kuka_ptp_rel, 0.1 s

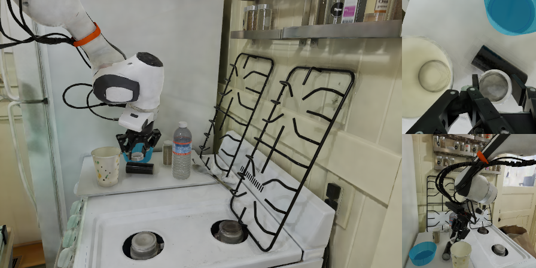R joints 31 7 -4 -135 41 145 78, 460 294 96, -2 40 -92, 100 9 1, 44. Camera 255 -537 460, 44 84 -32, 89 -45 5

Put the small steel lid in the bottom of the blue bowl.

PTP_REL {A1 0.51, A2 1.70, A3 0.29, A4 2.62, A5 -0.84, A6 -1.13, A7 0.12}
GRIP(4.1)
